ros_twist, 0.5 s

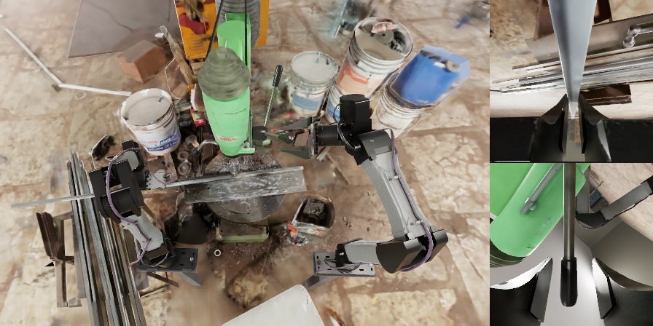R 239 -67 421, 16 94 -29, -72 -9 -68, 51. L 261 511 33, -4 30 -95, -99 -15 0, 12. Camera -182 15 1000, 51 3 -86, 3 -100 -2

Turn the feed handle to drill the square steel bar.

right_twist: {linear: {x: 0.000, y: -0.079, z: 0.004}, angular: {x: -0.09, y: -0.14, z: -0.05}}
right_gripper: {position: 0.052}
left_twist: {linear: {x: -0.041, y: 0.073, z: 0.059}, angular: {x: 0.01, y: -0.06, z: 0.23}}
left_gripper: {position: 0.000}
